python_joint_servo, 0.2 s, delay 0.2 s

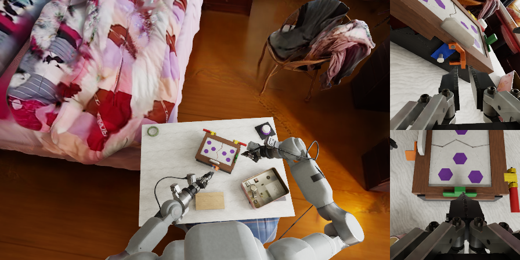R joints -37 34 4 95 14 -38 -64, 495 -217 159, 25 52 -81, 90 -44 0, 0. L joints 65 -58 12 -105 -72 9 -4, 425 -53 96, 62 -70 -34, -29 -61 73, 13. Camera 49 49 1391, 44 -2 -90, -6 -100 -1
right.servo_j([-0.646, 0.592, 0.072, 1.656, 0.242, -0.659, -1.116])
right.gripper.move(0.000)
left.servo_j([1.128, -1.004, 0.208, -1.840, -1.248, 0.149, -0.077])
left.gripper.move(0.013)

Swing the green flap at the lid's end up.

right.servo_j([-0.650, 0.611, 0.049, 1.633, 0.225, -0.644, -1.100])
left.servo_j([1.132, -1.002, 0.207, -1.845, -1.250, 0.148, -0.076])
left.gripper.move(0.014)
